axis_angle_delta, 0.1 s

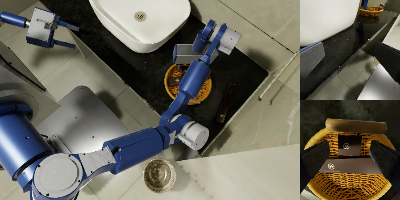R 623 -286 63, 10 10 -99, 71 -70 0, 67. L 362 173 82, 61 -68 -42, -74 -67 0, 86. Base. Camera 216 -459 820, 23 23 -95, 71 -71 0

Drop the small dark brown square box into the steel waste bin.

right position: 0.1 0.4 -2.2; rotation: 0.00 0.10 -0.99 1.3; gripper: 6.6
left position: 0.0 0.0 0.0; rotation: 0.74 -0.29 -0.60 0.1
base: 0.0 0.0 0.0
